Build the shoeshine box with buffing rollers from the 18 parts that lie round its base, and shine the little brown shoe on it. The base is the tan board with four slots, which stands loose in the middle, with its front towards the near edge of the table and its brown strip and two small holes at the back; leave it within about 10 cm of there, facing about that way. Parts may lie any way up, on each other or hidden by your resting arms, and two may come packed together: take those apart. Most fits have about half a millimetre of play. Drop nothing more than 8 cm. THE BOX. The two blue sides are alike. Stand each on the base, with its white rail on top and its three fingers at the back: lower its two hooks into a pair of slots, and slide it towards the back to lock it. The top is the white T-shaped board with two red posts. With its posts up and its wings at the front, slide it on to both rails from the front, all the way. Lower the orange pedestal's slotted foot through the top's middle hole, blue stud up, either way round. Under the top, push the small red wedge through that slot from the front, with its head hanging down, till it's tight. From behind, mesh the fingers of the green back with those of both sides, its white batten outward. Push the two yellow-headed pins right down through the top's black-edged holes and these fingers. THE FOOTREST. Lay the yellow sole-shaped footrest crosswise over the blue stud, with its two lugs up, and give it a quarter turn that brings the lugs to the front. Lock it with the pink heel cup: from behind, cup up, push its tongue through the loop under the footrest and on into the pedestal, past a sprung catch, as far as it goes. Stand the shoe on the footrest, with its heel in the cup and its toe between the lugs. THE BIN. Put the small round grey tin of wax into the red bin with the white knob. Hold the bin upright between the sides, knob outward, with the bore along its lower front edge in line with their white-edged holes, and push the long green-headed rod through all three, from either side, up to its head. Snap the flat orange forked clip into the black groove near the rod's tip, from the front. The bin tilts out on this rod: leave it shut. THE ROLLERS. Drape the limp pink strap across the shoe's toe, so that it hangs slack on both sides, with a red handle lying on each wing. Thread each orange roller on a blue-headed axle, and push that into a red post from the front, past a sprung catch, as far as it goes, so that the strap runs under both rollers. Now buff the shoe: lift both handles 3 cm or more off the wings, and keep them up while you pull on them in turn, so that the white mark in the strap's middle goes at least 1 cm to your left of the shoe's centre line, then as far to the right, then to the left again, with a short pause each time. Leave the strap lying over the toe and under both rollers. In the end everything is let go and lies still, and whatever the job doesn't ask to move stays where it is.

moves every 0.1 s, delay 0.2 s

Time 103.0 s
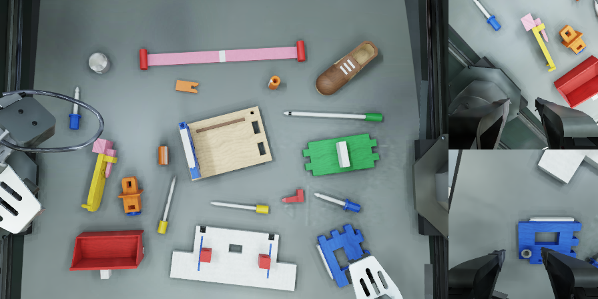C586 R558670201502600500536500407047 L424630243491600496423495564028

L504498502
L504498502
L504498502
L504498502
L504498502
L503498502
L503498501
L503498501
L503498501
L503498501
L502498501
L503498501
L503498501
L503498501
L503498501
L503498502
L503498501
L503498501
L503498501
L503498501
L503498501
L503498501
R498512502501501501500 L503498501
R497524504501502501500 L503498501
R497529503 L503498501
R496527502501503500500 L503498502
R497523502 L503498501
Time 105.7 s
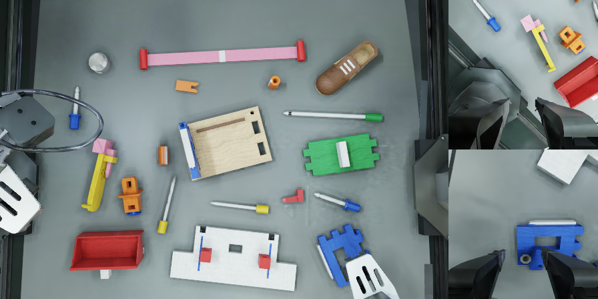C586 R557675201500600501536501407047 L424630243491600497423495564028

R499520503 L503498501
R500513503 L503499501
R500508502 L503498501
R499506502500500500500 L503498501
R498504500499500501500 L503498501
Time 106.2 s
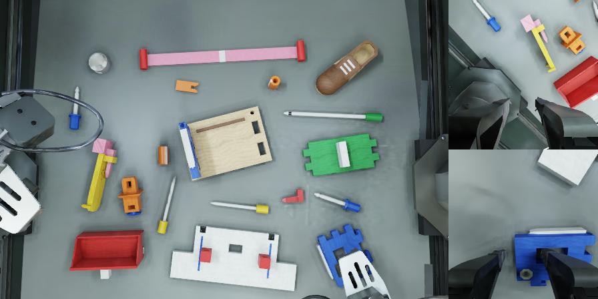C586 R556680201500600501533501406047 L424630243491600497423495564028

R498504500499500501460 L503498501
R499505501500500500460 L503498501
R501505501500501499467 L503498501
R501505500500500499473 L502499500
R501505500500500499473
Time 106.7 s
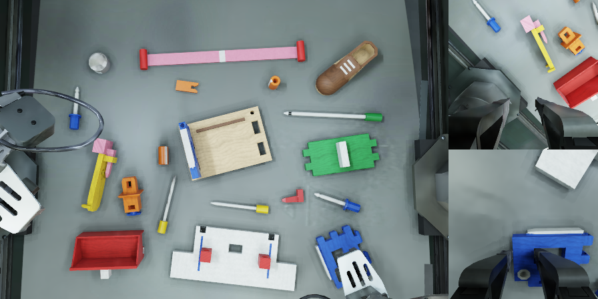C586 R555680201498600500533501406028 L425630243491600497423495564028

R502505500500500499473
R502505500
R501505500
R501494500
R501484499
R500478499
R497474497
R497482497
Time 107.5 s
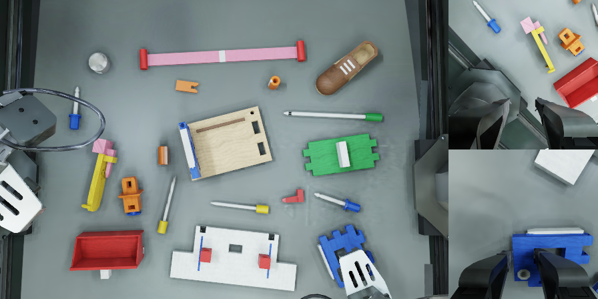C586 R556677201500600502533501406028 L425630244491600497423495564028

R497490497
R498496497
R499498498
R499498498
R499498498
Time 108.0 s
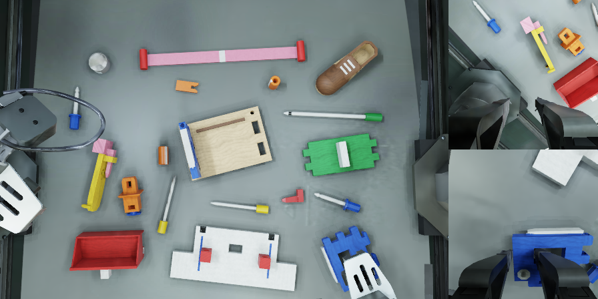C586 R556673201500600501533501406028 L425630243491600497424495564028

R499499498
R499499498
R499499498
hold
hold
R499499499
R499499499
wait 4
R495495507497500507490
R491490515494500514490
R485484526490500524490
R480480533487501530490
R476479537487500536490
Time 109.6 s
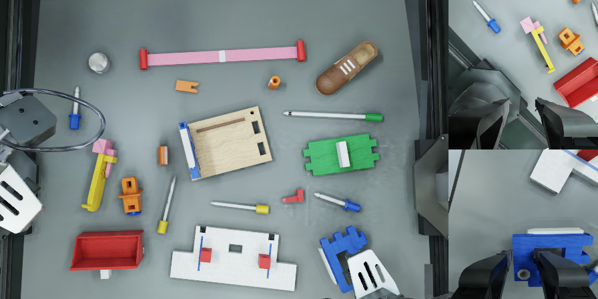C586 R553668204484598493534499406028 L425630243491600497424495564028

R476481539488500538490
R475483540490501538490
R475486542492502536490
R476490542495503532490
R477494541497502528490
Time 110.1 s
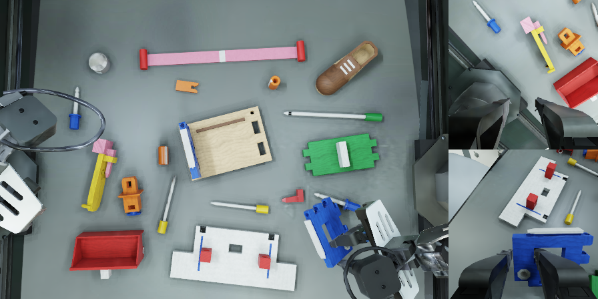C586 R542658218437574477535501406028 L425630243491600497424495564028

R478498540497503523490
R479500540496503520490
R477499541492504518490
R475498542490504518490
R472499545487503520490
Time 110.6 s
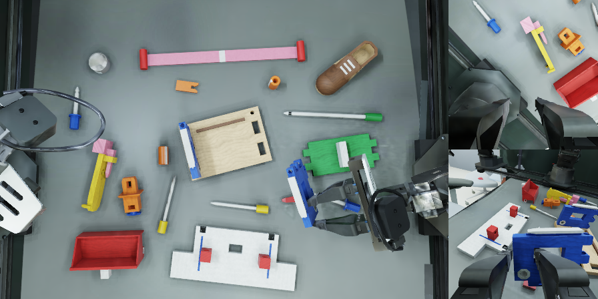C586 R530652237410538477528509404028 L425630243491600497424495564028

R471500549485503521490
R475506544485502520490
R480511539487501518490
R489519522491500512490
R496523511495500507490
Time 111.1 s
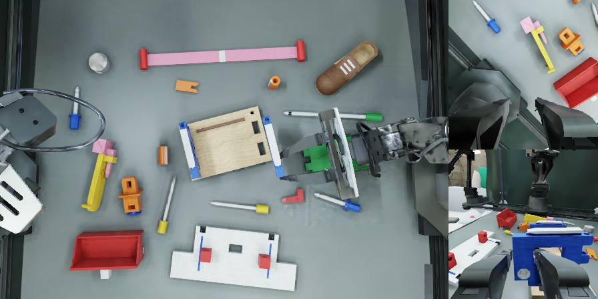C586 R518652257403505477523498403028 L425630243491600497424495564028

R500517504497500502490
R502509502
R503504499
R503503499
R503503499
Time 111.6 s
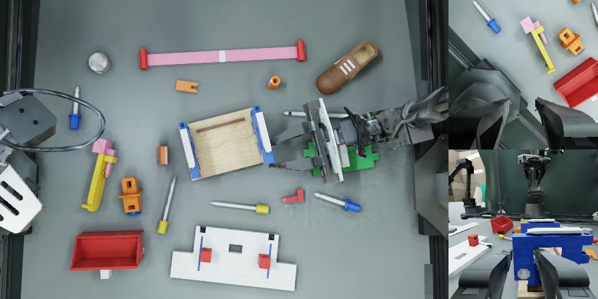C586 R516657260403498476524497403028 L425630243491600497424495564028

R503503499
R503503499
R503503499
R503503499
R503503499
R503503499
R503502499
R503502499
R503502499
R503502499
R503502499
R503502499
R503502499
R502502500
R502502499
R503501500
R503501500
R503501499
R502502500
R502501500
R502502500
R502501499
R503502498
R503502499
R502503500
R502506500498499498490
R502506500
R502505501
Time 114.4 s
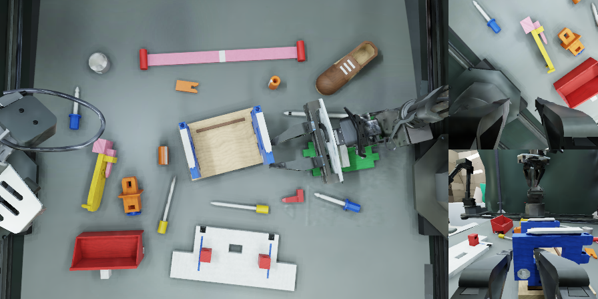C586 R516657259403498476524496403028 L425630243491600497424495564028

R501505501
R501506501
R501507500
R501507500
R501507499
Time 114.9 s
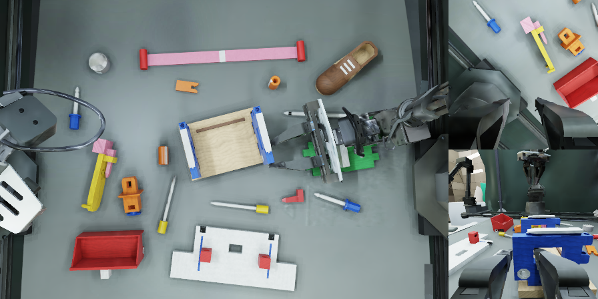C586 R516659260403498476524495403028 L425630243491600497424495564028

R501506500
R502506500
R502504500
R501503500
R502503499
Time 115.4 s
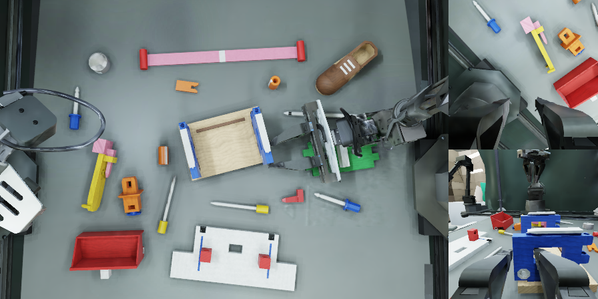C586 R516661260403498476524495403028 L425630243491600497424495564028

R501503499
R501502500
R501503500
R501502500
R501502500
R501502500
R501502500
R501502500
R501502500
R501502500
R501502500
R501503499
R501503499
R501503499
R502503500
R502503500
R501502500
R501502499
R501502500
R501502500
R501503499
R501503500
R500503502501500499490
R499503505502501499490
R498501507502500500490
R498498508
R498498509
R498499510
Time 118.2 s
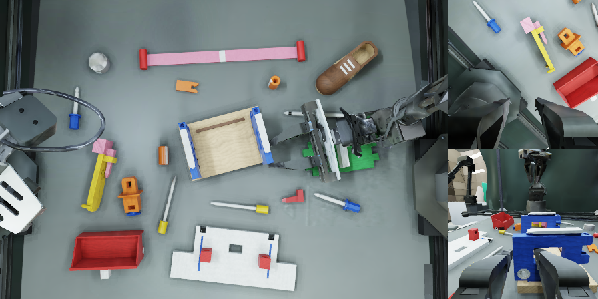C586 R516661260403498474526496403028 L425630243491600497424495564028

R498499511502503500490
R499498512502504501490
R499498512502504501490
R499499513502504501490
R499499512502504501490
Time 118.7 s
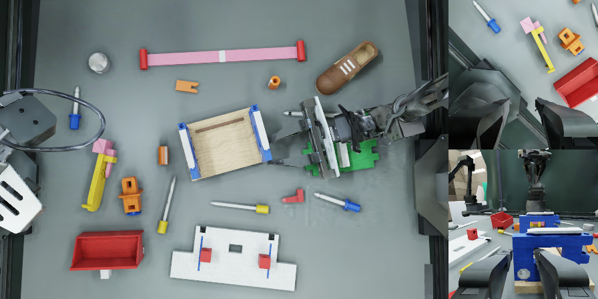C586 R515661261403498474526496403028 L425630243491600497424495564028

R499499512502504501490
R499498509502503501490
R499496507501502501490
R499496503501501501490
R498496501501500502490
R499498502500501501490
R499499504
R499499504
R499500503
R500500502
R499499502
R499499503
R499500502
R499499503
R499500502
R499500503
R499499503
R499499503
R499499506500500500490
R499499509
R500499511
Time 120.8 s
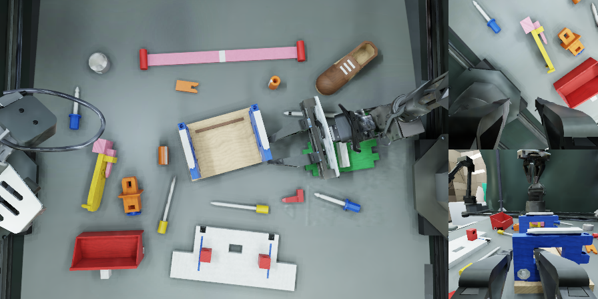C586 R515661261403498474526496403028 L425630243491600497424495564028

R500499511501502500490
R500499510
R500499510501503500490
R500498511501503500490
R500499510501503500490
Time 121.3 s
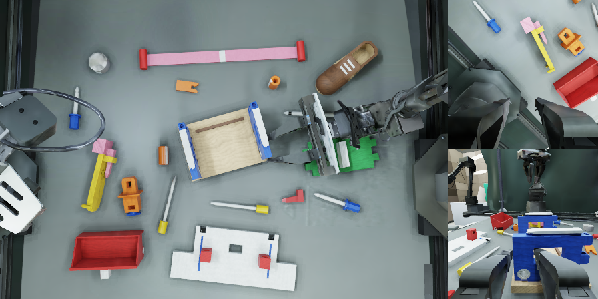C586 R515661262404498473527496404028 L425630243491600497424495564028

R500498507500502500490
R500497504
R499497501500500500490
R499498498500499500490
R499499500500500500490
R500500501
R500501502
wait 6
R500499501 L511504494501508500511
R500498501 L522509488501515499511
R500498500 L539514478501524497506
L549517472500528495500
R500498501500500501514 L555519468500529493500
R500499500500500501508 L557519467500528491500
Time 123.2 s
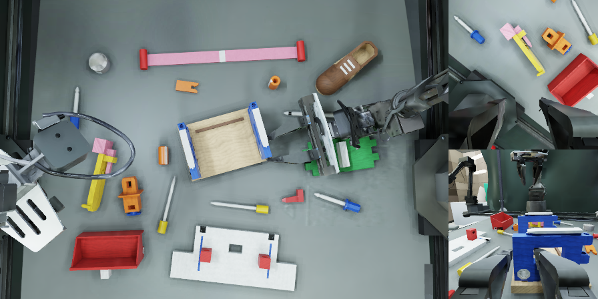C586 R515661262404498473527496404028 L436635237493600500441496581038

R500498500500500501506 L559519467500526490500
L559519467500524489500
R512500503 L559517467500522488500
R524502506499501499500 L559516467500522487500
R536501509500501498500 L559516466499521487500
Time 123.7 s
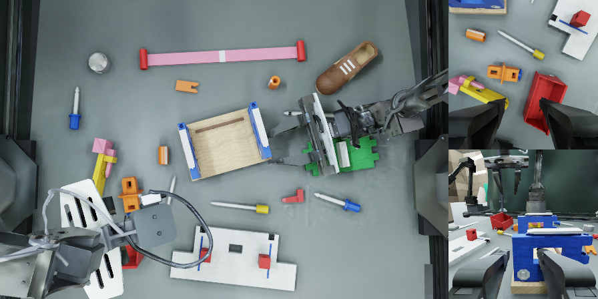C586 R515661262404497473527496404036 L458643224504600501474501596038

R543498510501501497500 L560515466499521486500
R538493501512503489500 L555519469500518487500
R530488492522505481500 L550522472500515487500
R524485484528505479500 L531525483500509492500
R524486484530506480500 L517526492499505496500
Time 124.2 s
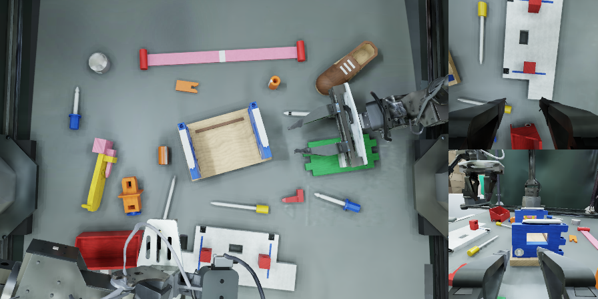C586 R529660267403507477523503403036 L481654210520598497504503600038

R525487485529507483500 L507514497499502498500
R526487486527507486500 L503504500
R526487487521508489500 L501498502
R526486488516508492500 L501496503500499499500
R527485488508508494500 L501496503
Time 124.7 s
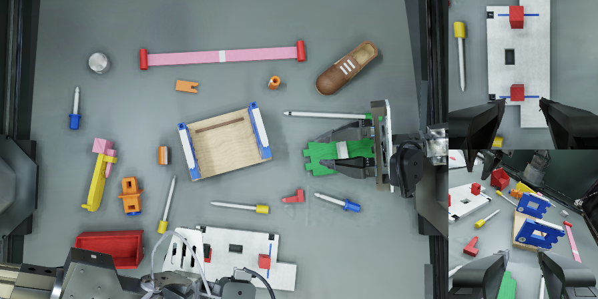C586 R539652260408538497520541411036 L488662206524597495511503599038

R527486489503507494500 L501496503
R521490490500504495500 L501495502
R514492496501503495500 L501495502
R509493500502502497500 L501495502
R506488500501501498500 L501494502
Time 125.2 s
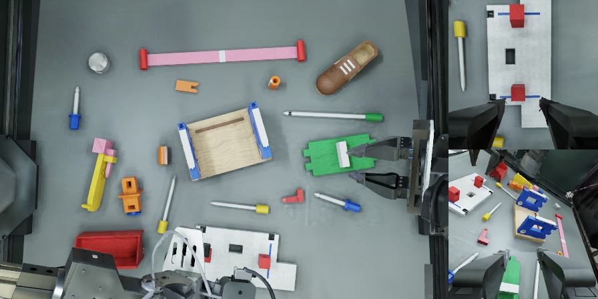C586 R550645254411546509514545412036 L487663207524597495511502599038

R505485500500501498500 L501495502
R504488501502501497500 L501495502
R505488497500500494500 L501495502
R507487497498502491500 L501495502
R513482496495504485500 L501495502
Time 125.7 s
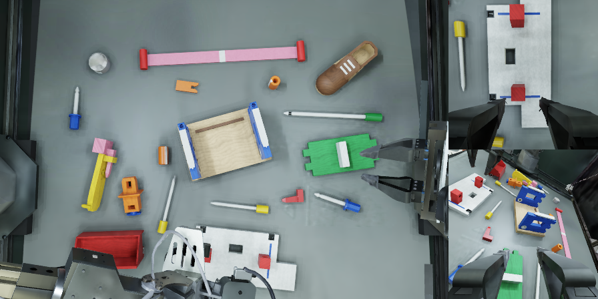C586 R553643254413549511512541410036 L487663207524597495511502599038

R517480496494507475500 L501495502
R520479495494508466500 L501495502
R519481497491507461500 L501495502
R511488500493506474500 L501495502
R502493501497503488500 L501495502
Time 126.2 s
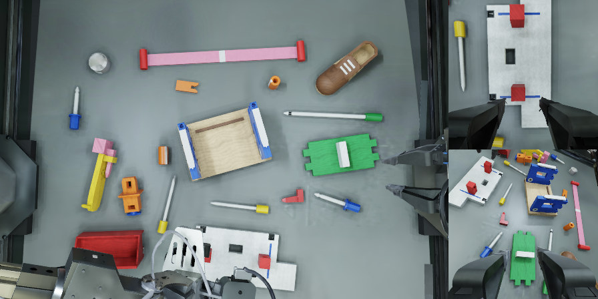C586 R560638251436576508516523404036 L487663207524597495511502599038

R496495501 L501495502
R495496501 L500496502
R495497501 L501495501
R494497500 L501496502
R495497500 L500496502
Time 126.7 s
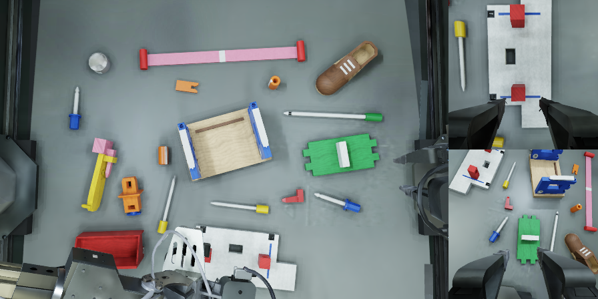C586 R563637251450586507516517403036 L487663207524597495511502599038

R494496500 L501495502
R495496500 L500496501
R495496500 L501495501
R495497500 L501496502
R494497500 L501495501
R494497500 L500496501
R494497500 L501495502
R494497500 L500496501
R494497500 L501496502
R494497500 L501495501
R494496500 L500496501
R495497500 L500496502
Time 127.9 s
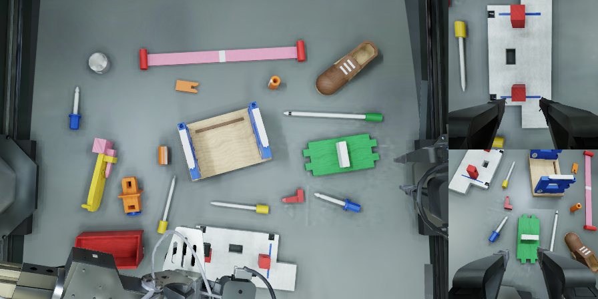C586 R563637252450587507515516403036 L488663207524597495511502599038

R496497500 L500496501
R496498500 L500496501
R496498500 L500496501
R496498500 L500496501
R496497500 L500496501
R496497500 L500497501
R496498500 L500497501
R496497500 L500498502
R496498500 L500500502
R496498500
R496497500
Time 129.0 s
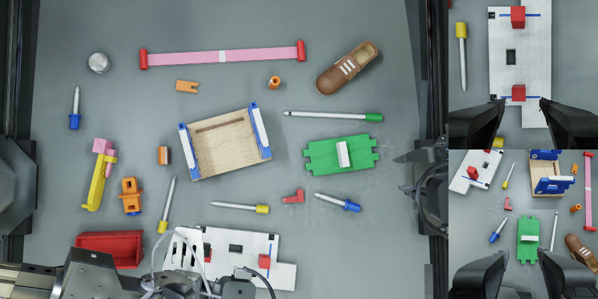C586 R563636252450586507515516402036 L488662207525597495511502599038

R496498500
R497498500
R496498500
R496498500
R497497500
R497498500
R496498500
R496498500
R497498500
R496498500
R496498500
R497498500
R497498500
R496498500
R496498500
R496498500
R496497500
R496498500
R497498500
R498498500
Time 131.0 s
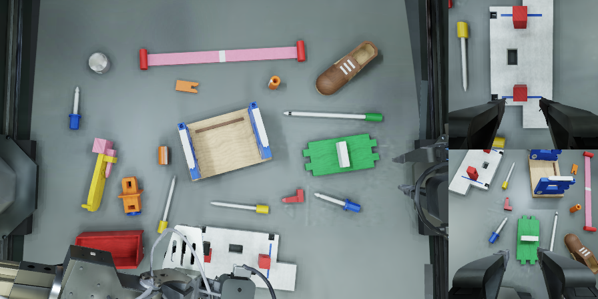C586 R562636252450586507515516402035 L488662207525597495510502599038

R498498500
R498499500
R498498500
R498498500
R498498500
R498498500 L501512500500500502500
R498499500 L502523500
R498498500 L503530501
R498499500 L504529502
R498498500 L503525502
L502522502
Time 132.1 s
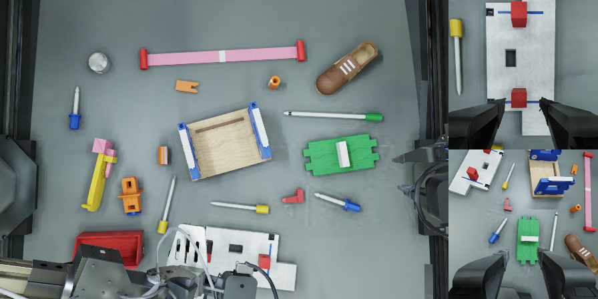C586 R562636252450586507515516402035 L489667207525597495510503599038

L501515501
L499511501
L500504501
L500500500500500500500
L501499500500500499462
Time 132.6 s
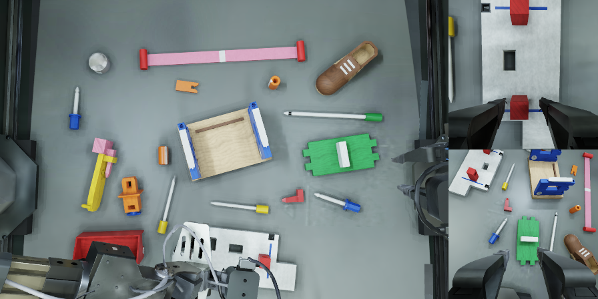C586 R562636252450586507515516402035 L490673207524597495510503599038

L502499501500500499462
L501499500500500500476
L500499500500500500481
L500499500500500500481
L500499500500500500481
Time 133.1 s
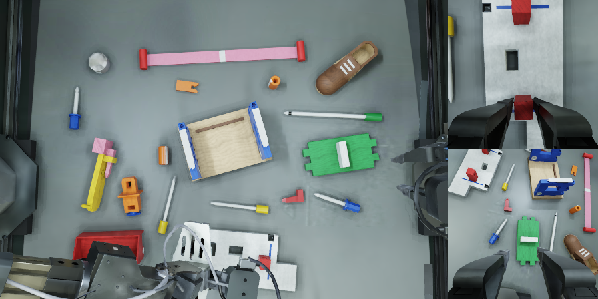C586 R562636252450586507515516402035 L490673207525597495510503599020

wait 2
L502486500
L503473500500500499490
L504459508500497499490
L506449517499494498490
L506450533499488498490
L507454546500484498490
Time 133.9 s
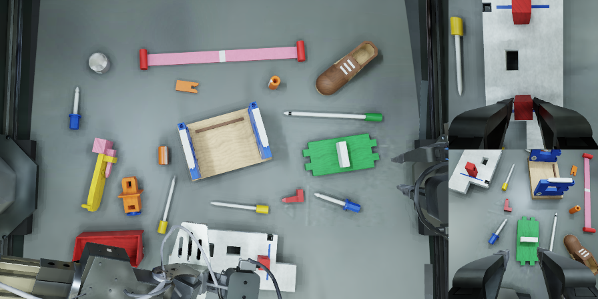C586 R562636252450586507515516403035 L489666209523597496508502600020

L507459552500482498490
L506460552500481498490
L506467546500483497490
L506473540500485497490
L504495525500491499490
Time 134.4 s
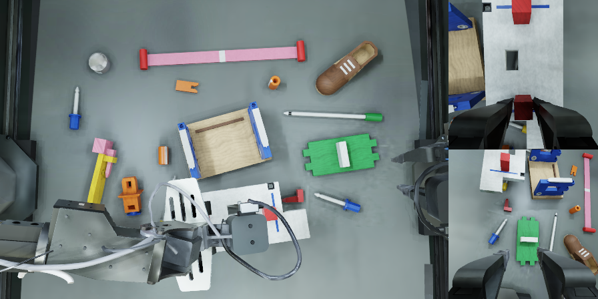C586 R562636252450586507515516402035 L491649230523597502481502598020

L502513514500495500490
L502513504
L500511501
L500502500
L501497499501500499490
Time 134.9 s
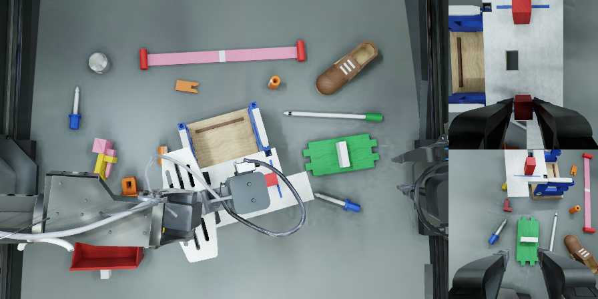C586 R562636252450586507515516402035 L491649237524597504474503596020

L501498499
L501498499
L501498498
L501497498
L501498498
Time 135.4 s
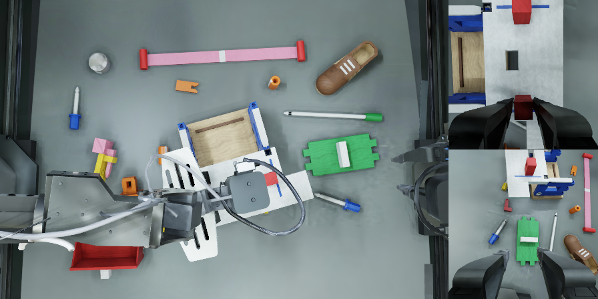C586 R562636252450586507515516402035 L491650237524597504473502596020

L501499498
L501497498
L501498499
L501498498
L501498499
L501499498
L501498498
L501497498
L501498498
L501498498
L501498498
L501499498
L500499498
L500499498
L501498498
L501498498
L500498499
L501498498
L501498498
L500499498
L499503501
L499507503
L498505506
L497502508
L498500507
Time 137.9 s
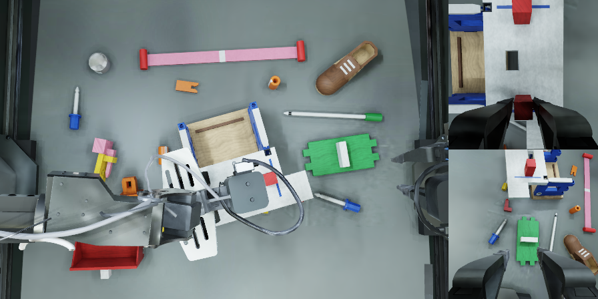C586 R562636252450586507515516402035 L491651237525597505473502596020

L499500506
L499500504
L499501503
L499501503
L499501502
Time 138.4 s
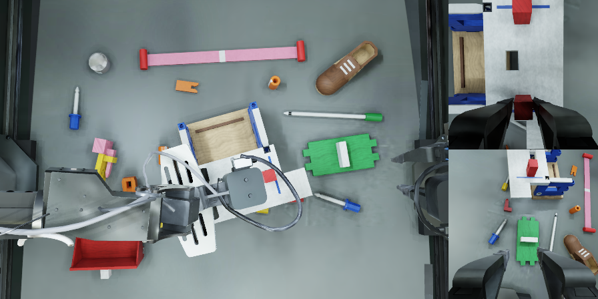C586 R562636252450586507515516402035 L491651239525597505474502596020

L499500503
L500500502
L500500502
L499500503
L499500503
L500501502
L499501502
L499500503
L499500503
L499500503
L499500503
L500500503
L500500502
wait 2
L500500502
L500501504
L499501507
L499502510
L499502510
L499501508500499500490
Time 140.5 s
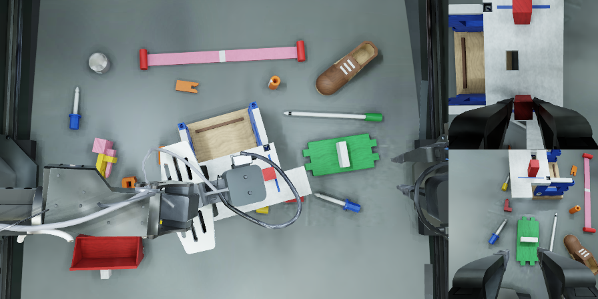C586 R562636252450586507515516402035 L491651241525597504474502596020

L498501509
L497500508
L497500508
L497500508
L498500506
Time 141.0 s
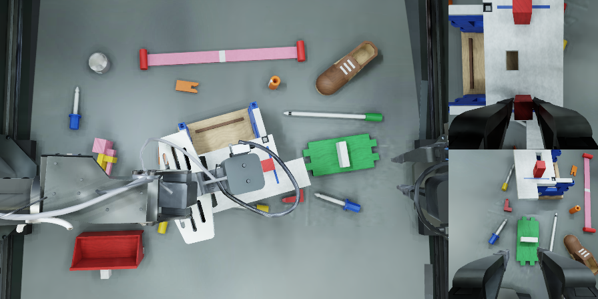C586 R562636252450586507515516402035 L490651243525597505473502596020

L498501507
L498499507
L498500506
L498500506
L498499507
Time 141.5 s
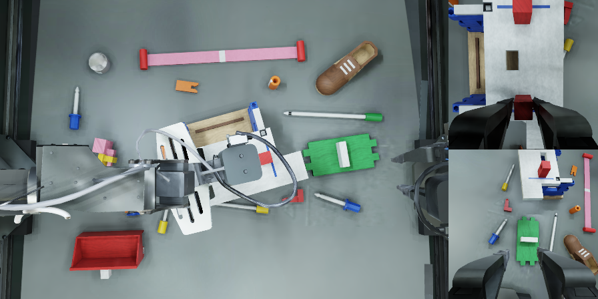C586 R562636252450586507515516402035 L489651247524597505473502596020

L499499505
L498500506
L498500506
L498500505
L498500506
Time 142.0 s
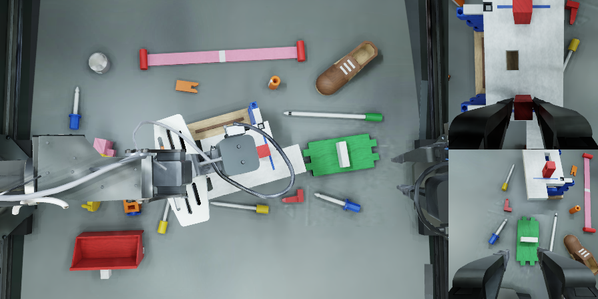C586 R562636252450586507515516402035 L489651249524597505473502596020

L498500506
L499500506
L499500506
L498500505
L498500505
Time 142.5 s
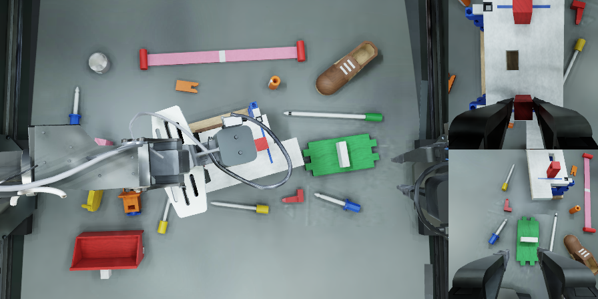C586 R562636252450586507515516402035 L488651252524597505473502596020

L498500506
L499499506500500499490
L499500505
L498501506
L498500507
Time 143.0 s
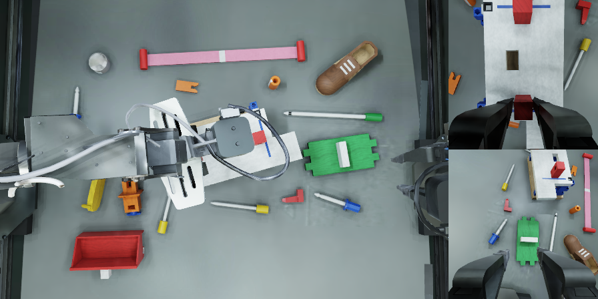C586 R562636252450586507515516402035 L487651255524597505473502596020

L498501507
L498500508
L498500508
L498500507
L498500507
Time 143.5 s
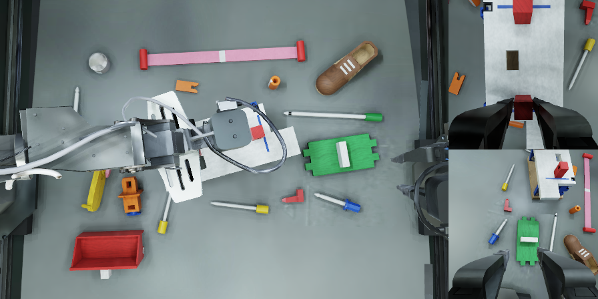C586 R562636252450586507515516402035 L486651258525597504473502596020

L498500507
L499499506
L498500508500498500490
L497501510501496500490
L497501509501497500490
